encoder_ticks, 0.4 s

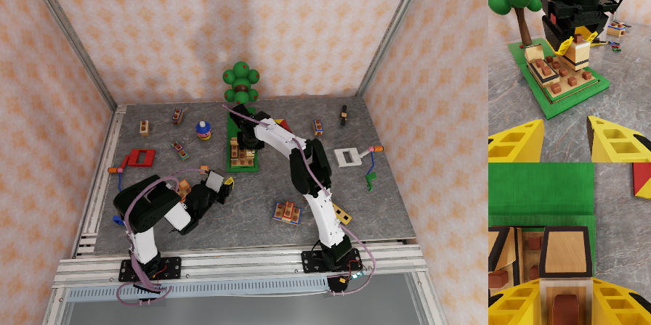R joints 33 131 113 -55 12 33, 448 -53 60, 34 -2 -94, -3 -100 1, 31. L joints -42 106 19 72 -12 -3, 302 50 64, 81 -53 -25, -55 -84 0, 36. Camera -175 4 956, 52 -3 -85, -5 -100 0
2419,3539,3335,1420,2180,2423,31,1572,3258,2265,2873,1917,2018,36

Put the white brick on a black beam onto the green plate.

2419,3540,3320,1437,2180,2424,0,1572,3257,2265,2873,1917,2018,37
